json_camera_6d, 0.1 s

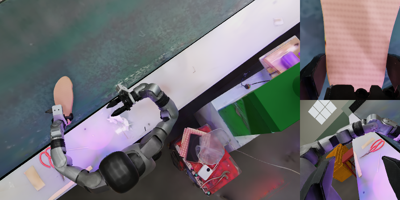R -173 47 1248, -84 53 -10, -40 -50 77, 60. L -452 82 1489, -6 -33 94, 99 -12 2, 70. Camera 1468, 0 -15 -99
{"right": {"position": [-0.173, 0.047, 1.248], "rotation": [-0.362, -0.682, -0.636, -0.405, -0.500, 0.766], "gripper": 0.060}, "left": {"position": [-0.452, 0.082, 1.489], "rotation": [-0.109, -0.936, -0.334, 0.992, -0.122, 0.019], "gripper": 0.070}}

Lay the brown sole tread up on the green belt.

{"right": {"position": [-0.173, 0.047, 1.247], "rotation": [-0.361, -0.682, -0.636, -0.404, -0.500, 0.766], "gripper": 0.060}, "left": {"position": [-0.452, 0.082, 1.495], "rotation": [-0.107, -0.935, -0.337, 0.993, -0.119, 0.016], "gripper": 0.045}}
